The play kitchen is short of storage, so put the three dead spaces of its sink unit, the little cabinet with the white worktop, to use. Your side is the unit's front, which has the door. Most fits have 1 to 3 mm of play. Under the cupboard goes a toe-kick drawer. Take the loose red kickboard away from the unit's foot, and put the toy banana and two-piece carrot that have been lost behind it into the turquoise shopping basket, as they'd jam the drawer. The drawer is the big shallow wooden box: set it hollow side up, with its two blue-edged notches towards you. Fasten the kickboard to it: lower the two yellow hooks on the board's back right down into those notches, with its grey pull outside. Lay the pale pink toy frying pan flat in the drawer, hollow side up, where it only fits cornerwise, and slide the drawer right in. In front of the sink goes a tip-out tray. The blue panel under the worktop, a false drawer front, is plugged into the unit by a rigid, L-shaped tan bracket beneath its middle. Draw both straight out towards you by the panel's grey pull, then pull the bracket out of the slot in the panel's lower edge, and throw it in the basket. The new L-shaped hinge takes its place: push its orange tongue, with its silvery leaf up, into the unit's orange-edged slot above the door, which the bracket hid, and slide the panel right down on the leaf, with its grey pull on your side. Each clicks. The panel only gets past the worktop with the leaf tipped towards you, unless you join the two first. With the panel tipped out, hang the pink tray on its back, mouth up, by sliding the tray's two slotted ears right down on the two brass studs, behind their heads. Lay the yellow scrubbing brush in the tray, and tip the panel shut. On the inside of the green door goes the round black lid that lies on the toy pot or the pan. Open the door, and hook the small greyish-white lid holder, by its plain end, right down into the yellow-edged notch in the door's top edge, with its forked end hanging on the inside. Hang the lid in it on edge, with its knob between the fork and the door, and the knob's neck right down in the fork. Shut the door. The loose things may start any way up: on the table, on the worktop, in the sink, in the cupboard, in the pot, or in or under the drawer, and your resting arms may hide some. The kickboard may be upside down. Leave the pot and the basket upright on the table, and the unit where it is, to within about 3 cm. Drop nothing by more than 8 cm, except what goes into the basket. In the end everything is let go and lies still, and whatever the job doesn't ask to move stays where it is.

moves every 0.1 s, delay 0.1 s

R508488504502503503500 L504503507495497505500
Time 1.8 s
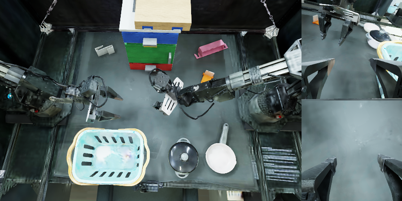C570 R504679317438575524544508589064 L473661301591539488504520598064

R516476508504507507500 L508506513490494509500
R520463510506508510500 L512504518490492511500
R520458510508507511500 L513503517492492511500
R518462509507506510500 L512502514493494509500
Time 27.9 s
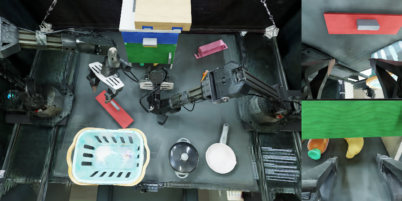C570 R507689363505515599600499495060 L448667313469586459427506568063

R500502518
R500502515
R500502512
R500501507
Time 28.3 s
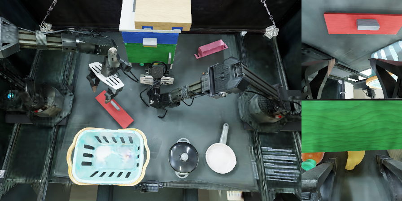C570 R507690369506515599600499494060 L448667313469586459427506568063

R500501506
R500501506
R500501508
R501501509
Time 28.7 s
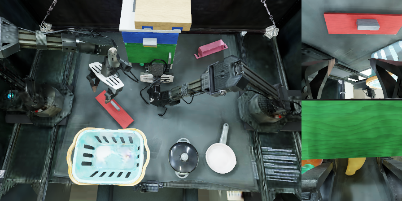C570 R507690372506515599600500494060 L448667313469586459427506568063

R501502507
R500501504
R500501502
hold
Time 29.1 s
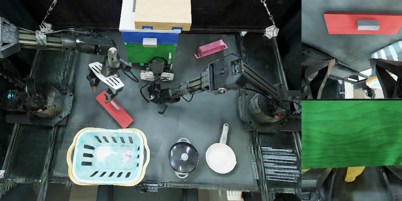C570 R507690374506515599600500494060 L448667313469586459427506568063

hold
hold
hold
hold
R501501500499500499460
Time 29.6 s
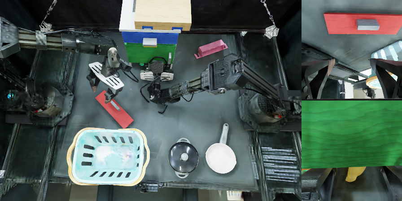C570 R507690374505515599600500495060 L448667313469586459427506568063

R501501500500500499460
R501501500500500500460
R501501500500500500471
R501500500500500500471
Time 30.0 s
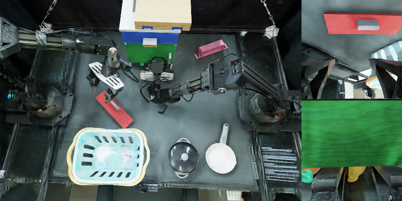C570 R507690374505515599600499495030 L448667313469586459427506568063

R501501500500500500471
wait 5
R500499491
R501498483
R500497472
R497497462
R495496455
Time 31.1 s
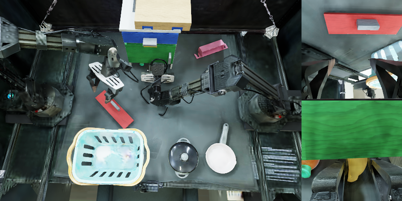C570 R508690370507515599600499493030 L448667313469586459427506568063

R495496453
R495495453
R496496453
R494492455
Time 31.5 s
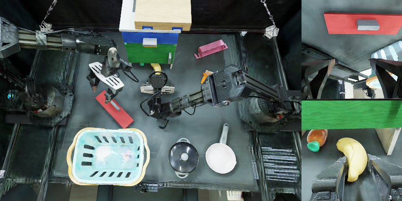C570 R507690356506515599600498494030 L448667313469586459427506568063

R494489456500498501490
R493472462500496500490
R491455467499493501490
R489438469499492502490
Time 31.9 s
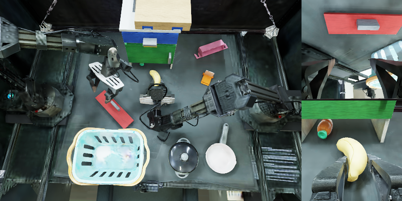C570 R506686343503515599600497497030 L448667313469586459427506568063

R490433469500491503490
R490432468500490502490
R490432467500490502490
R490432466500489502490
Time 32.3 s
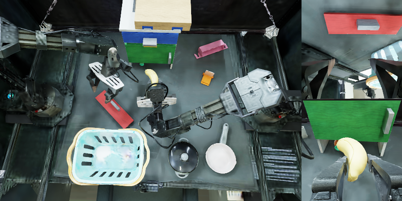C570 R502666334494516599600497507030 L448667313469586459427506568063

R490434464500489503490
R487445461499487503490
R485458460499487503490
R484465459499487503490
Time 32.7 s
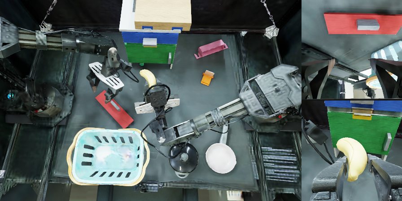C570 R499649323481516597598496519030 L448667313469586459427506568063

R488475471499490504490
R487482468499489504490
R484488464499488503490
R482489455499485503490
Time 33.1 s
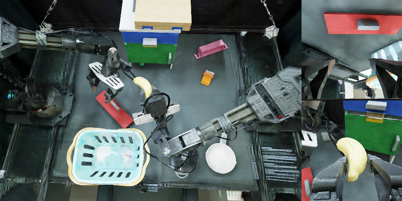C570 R495644314470516594595497531030 L448667313469586459427506568063

R486491465499488502490
R486497465500488502490
R483501463500488502490
R481503456500486501490
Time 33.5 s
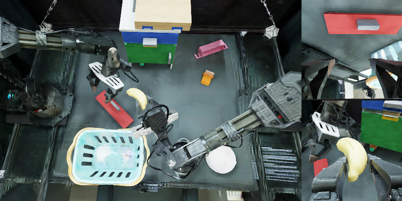C570 R490643303458516589590498543030 L448667313469586459427506568063

R486501463499489501490
R486501463499488501490
R484502461500487501490
R482503455500485502490
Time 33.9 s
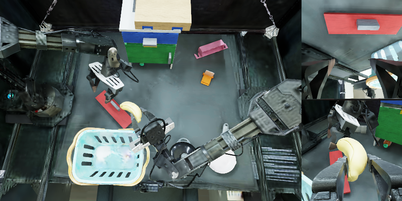C570 R486646293447517583584499554030 L448667313469586459427506568063

R487501463500489501490
R487500462500489501490
R484501460499487502490
R482502454499485502490
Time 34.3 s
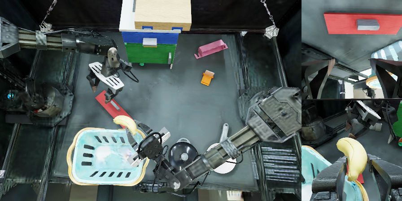C570 R481648282437516576576498565030 L448667313469586459427506568063

R488499465500489502490
R489498466500490502490
R489499467500490501490
R488499467499489501490
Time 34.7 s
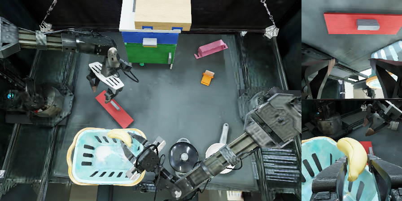C570 R476651272428516567568499573030 L448667313469586459427506568063

R490497469499490502490
R492497473500492502490
R494498477500494501490
R496498479500494501490
